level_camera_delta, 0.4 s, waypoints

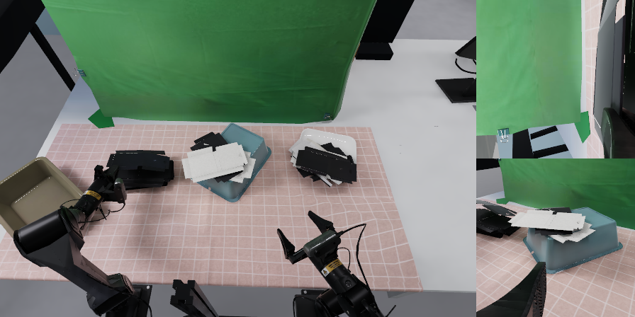R 162 721 270, -48 16 86, 87 0 49, 100. L -427 811 506, 17 26 95, -8 97 -25, 0. Camera 941, 0 83 56, 100 0 0

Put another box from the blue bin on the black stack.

R501500500500500500500 L496506498499500500499
